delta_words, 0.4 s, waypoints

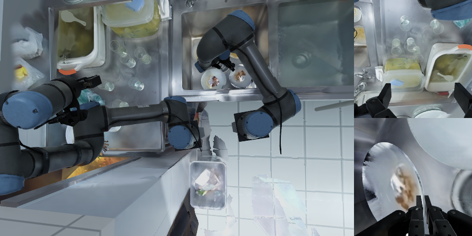R 107 1533 432, 48 78 -41, -59 63 51, 6. L -454 620 167, -20 88 43, -98 -14 -16, 88. Camera 1575, -20 98 5, 98 20 0

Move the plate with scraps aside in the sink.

R down 4 near 1 close 6 L right 0 tipaway 0
